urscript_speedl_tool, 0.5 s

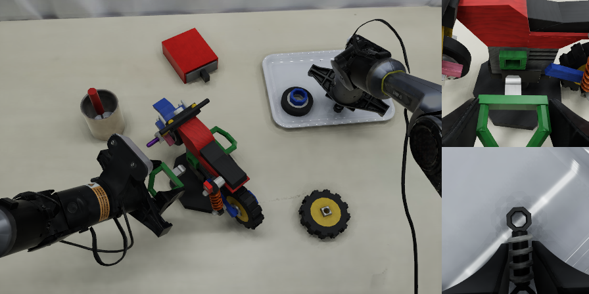R 285 711 500, 24 92 33, 81 0 -59, 18. L -68 635 277, 62 59 52, 64 0 -76, 57. Camera 737, 3 88 47, 100 -4 0

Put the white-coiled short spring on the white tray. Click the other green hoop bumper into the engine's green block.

speedl(in_tool([0.000, 0.002, 0.000, 0.00, 0.00, 0.00]), a=5) # right
rq_move(255) # right
speedl(in_tool([0.000, 0.000, 0.000, 0.00, 0.00, 0.00]), a=5) # left
rq_move(212) # left
